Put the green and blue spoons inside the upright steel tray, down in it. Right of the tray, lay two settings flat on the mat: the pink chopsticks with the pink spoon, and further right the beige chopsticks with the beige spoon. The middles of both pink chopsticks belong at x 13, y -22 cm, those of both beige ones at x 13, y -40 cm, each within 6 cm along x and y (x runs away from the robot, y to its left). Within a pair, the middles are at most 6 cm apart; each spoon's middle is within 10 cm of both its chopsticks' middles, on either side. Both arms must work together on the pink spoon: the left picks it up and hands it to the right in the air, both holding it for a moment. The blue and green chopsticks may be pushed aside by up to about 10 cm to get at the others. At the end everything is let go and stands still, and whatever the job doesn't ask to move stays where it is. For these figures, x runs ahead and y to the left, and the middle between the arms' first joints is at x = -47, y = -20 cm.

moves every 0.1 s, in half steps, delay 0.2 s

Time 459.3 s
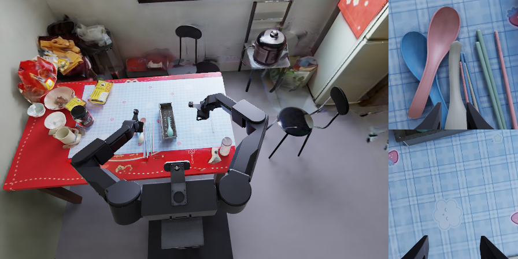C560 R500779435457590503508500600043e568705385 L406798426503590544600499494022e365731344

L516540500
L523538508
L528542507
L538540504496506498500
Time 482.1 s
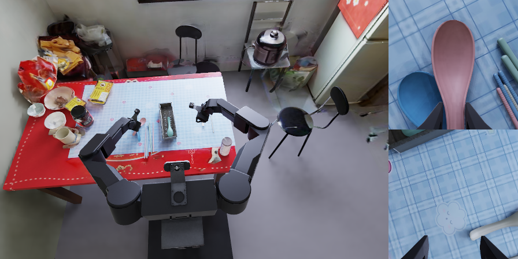C560 R500782434456589506519502598044e574713383 L400811437517590540593499462019e372731352

R510488521504500496500 L494504497
R511492511 L496490498
R511494509 L498476496
R511494509 L494454497
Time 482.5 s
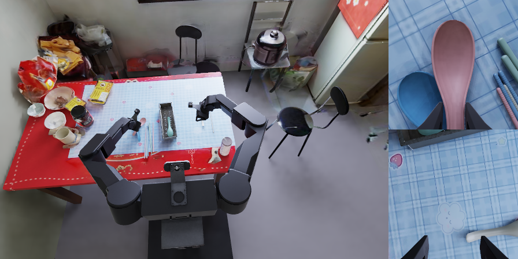C560 R499780434456590501507502600044e570711384 L400811437517590540593499462019e372731352

R511494509 L500436504
R507492507 L485432507
R504494504 L466428515508494501500
L466434515508494501500
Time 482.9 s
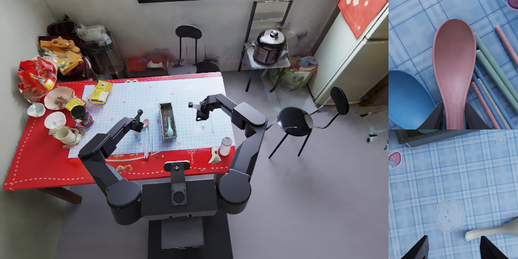C560 R499780435457590502507502600044e570710384 L405809434518592535591498459019e372730352

L475444512506496499500
L475448512506496499500
L473450514508494499500
L471450511508494499500
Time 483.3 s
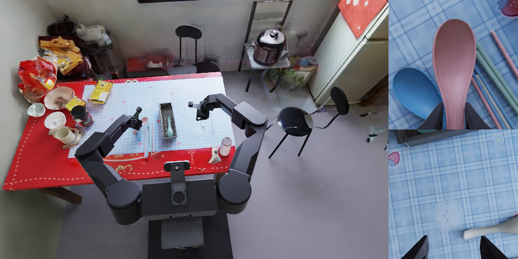C560 R500779435457590502507501600044e570710385 L404803434517592535591499459019e370727351

L471450511506494499500
L473448514508494499500
L472448515508494499500
L473456514508496499500
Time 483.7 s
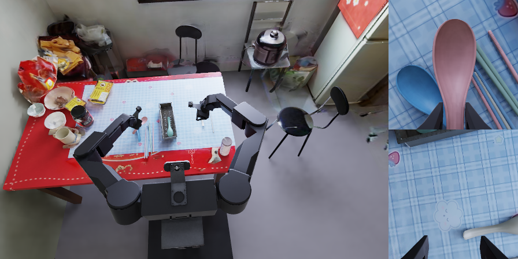C560 R500779435457590502507501600044e570710385 L404801434517592535591499459019e369726351

L472460515508494497500
L471464513508494499500
L471464513508494499500
L471464513508494499500
